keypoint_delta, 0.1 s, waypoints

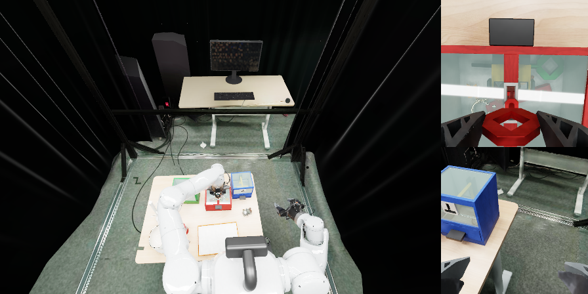R 352 1032 430, -27 57 77, 94 0 33, 79. L -30 1135 534, -1 100 -1, -100 -1 -4, 42. Camera 1274, -1 77 64, 100 1 0

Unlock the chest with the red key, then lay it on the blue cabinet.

L501499489542500504458499500
